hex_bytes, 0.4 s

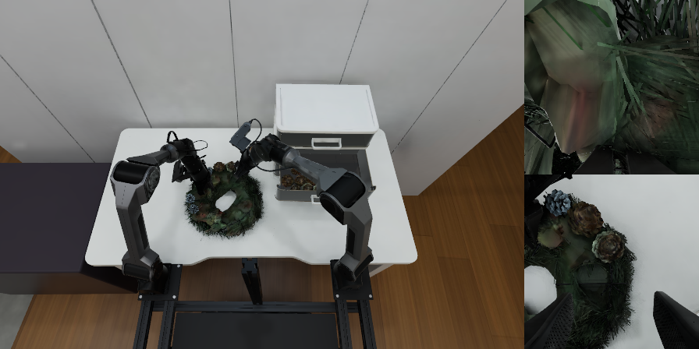R -56 863 537, -36 88 31, 57 -6 82, 57. L -188 990 497, 34 92 -22, -12 27 96, 2. Camera 1040, 1 87 49, 100 -1 0

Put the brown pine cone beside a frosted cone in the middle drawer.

9027BA9DD9AE8274D06C9800800800800800800F85
